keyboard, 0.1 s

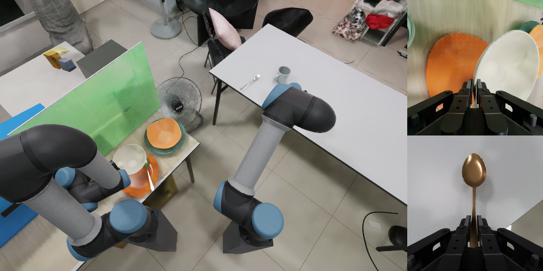R 579 1156 793, 42 91 9, 21 0 -98, 9. L -420 1087 400, 34 85 40, 55 -53 65, 6. Camera 1229, 1 87 49, 100 -1 0

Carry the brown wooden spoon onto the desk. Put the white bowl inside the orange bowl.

R> x9 L> a1 f1 w1 x6
